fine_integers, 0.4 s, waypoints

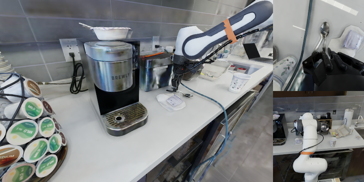R 709 57 33, 0 0 -100, -32 95 0, 19. Camera 328 606 370, 73 -47 -50, -54 -84 1
70894,5719,3349,5016,-30963,39,1867

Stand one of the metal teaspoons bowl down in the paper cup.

71439,5747,1299,5022,-31050,-100,1943
